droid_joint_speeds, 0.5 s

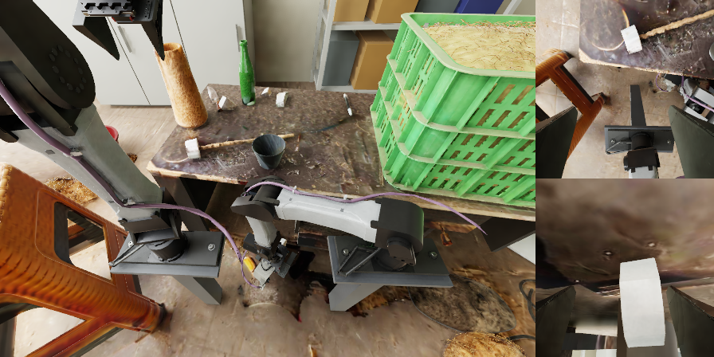R joints 66 196 92 9 15 -81, 174 -26 29, 22 -16 -96, 54 84 -2, 86. L joints 12 85 111 -88 4 10, 267 279 770, 46 2 -89, 2 -100 -1, 87. Camera -176 4 917, 65 5 -76, 5 -100 -2

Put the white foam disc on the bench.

[0.00, 0.00, 0.00, 0.01, 0.00, 0.01, 0.00, 0.00, 0.00, 0.00, 0.00, 0.00, 0.00, 0.00]
